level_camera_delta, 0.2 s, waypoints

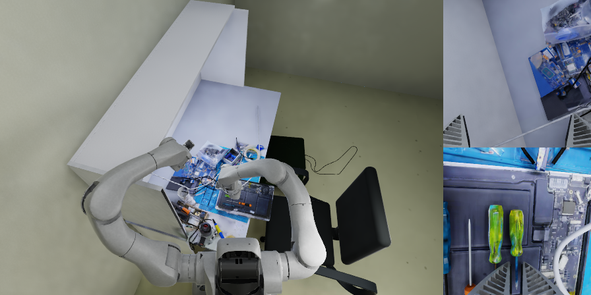R 59 1398 620, 18 96 23, 19 -27 94, 11. L -267 1043 657, -27 82 51, 67 54 -51, 119. Camera 1435, -2 82 57, 100 3 0

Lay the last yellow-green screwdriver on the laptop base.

R501489500499501501506 L500500500500500500501
